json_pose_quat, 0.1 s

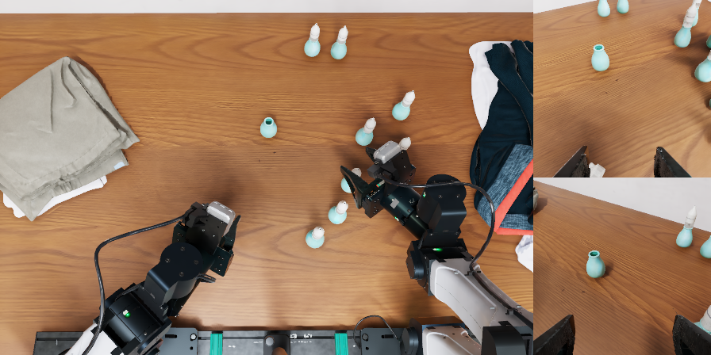R 320 -142 148, 77 57 -29, 59 -80 -1, 59. L 218 94 152, 79 -43 -43, -49 -87 -1, 39. Camera 24 30 908, 33 -1 -94, 0 -100 1
{"right": {"position": [0.320, -0.142, 0.148], "rotation": [0.192, -0.764, -0.247, -0.564], "gripper": 0.059}, "left": {"position": [0.218, 0.094, 0.152], "rotation": [0.129, 0.816, -0.215, 0.520], "gripper": 0.039}}

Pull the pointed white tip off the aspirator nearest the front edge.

{"right": {"position": [0.339, -0.114, 0.152], "rotation": [0.236, -0.732, -0.320, -0.553], "gripper": 0.060}, "left": {"position": [0.210, 0.054, 0.162], "rotation": [0.163, 0.809, -0.262, 0.501]}}
